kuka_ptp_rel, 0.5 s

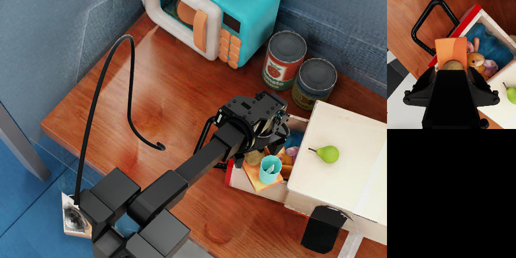R joints -1 14 12 0 65 -61, 330 -10 129, -1 0 -100, 86 -51 -1, 51. Camera 28 -131 915, 32 26 -91, 63 -77 0

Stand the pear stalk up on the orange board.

PTP_REL {A1 5.25, A2 -2.44, A3 -7.16, A4 -12.40, A5 11.75, A6 -1.99}
GRIP(46.1)
